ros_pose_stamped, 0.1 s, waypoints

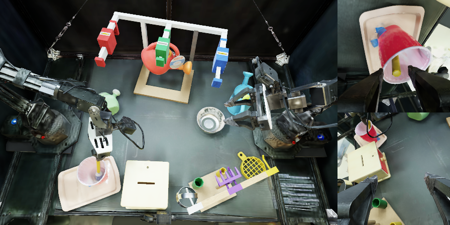R -49 -174 318, 4 86 -51, 91 -24 -33, 62. L -130 230 146, -37 15 -92, -87 -41 28, 33. Camera -317 -1 840, 45 -1 -89, 2 -100 2
right_pose: {position: {x: -0.0486, y: -0.1743, z: 0.3182}, orientation: {x: -0.736, y: -0.465, z: -0.282, w: 0.404}}
right_gripper: {position: 0.0616}
left_pose: {position: {x: -0.1300, y: 0.2295, z: 0.1464}, orientation: {x: 0.817, y: -0.540, z: -0.201, w: 0.039}}
left_gripper: {position: 0.0329}

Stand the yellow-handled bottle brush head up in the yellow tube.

right_pose: {position: {x: -0.0483, y: -0.1748, z: 0.3176}, orientation: {x: -0.737, y: -0.463, z: -0.285, w: 0.402}}
left_pose: {position: {x: -0.1361, y: 0.2320, z: 0.1327}, orientation: {x: 0.812, y: -0.546, z: -0.205, w: 0.031}}
left_gripper: {position: 0.0340}
